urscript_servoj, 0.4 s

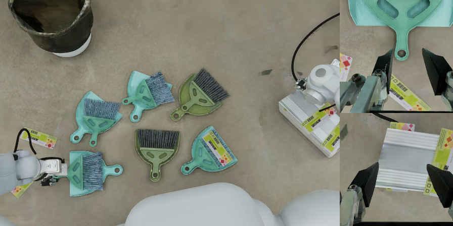R joints -25 15 -38 93 143 -10 55, 379 -514 207, 13 -23 -96, -80 -60 3, 62. L joints -22 -39 126 -85 -30 6 13, 305 382 78, 3 -10 -99, -99 14 -4, 35. Camera 88 22 1473, 25 -5 -97, -20 -98 0
servoj([-0.4326, 0.2556, -0.6713, 1.6208, 2.4953, -0.1669, 0.9670]) # right
rq_move(97) # right
servoj([-0.3758, -0.6794, 2.1932, -1.4840, -0.5230, 0.1080, 0.2220]) # left
rq_move(165) # left

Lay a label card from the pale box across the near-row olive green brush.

servoj([-0.4240, 0.3693, -0.6786, 1.3623, 2.4408, -0.2472, 0.8689]) # right
rq_move(107) # right
rq_move(163) # left
